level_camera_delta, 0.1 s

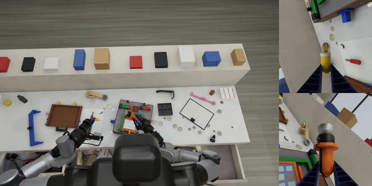R -26 1185 382, -69 -1 72, 55 -66 52, 26. L -279 1177 359, 36 61 71, -28 79 -54, 17. Camera 1341, 1 91 42, 100 -1 0

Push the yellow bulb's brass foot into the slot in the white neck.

R500500500500500500474 L516485515513512506483
